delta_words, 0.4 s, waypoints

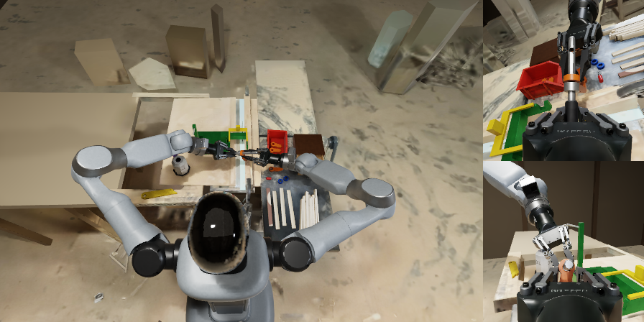R 28 1046 656, -96 12 27, 27 1 96, 28. L -15 1076 673, 78 60 19, -5 37 -93, 21. Camera 1215, 1 86 51, 100 -2 0

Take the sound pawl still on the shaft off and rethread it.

R right 29 up 17 near 8 tipaway 0 close 16 L right 0 tipaway 0 close 21
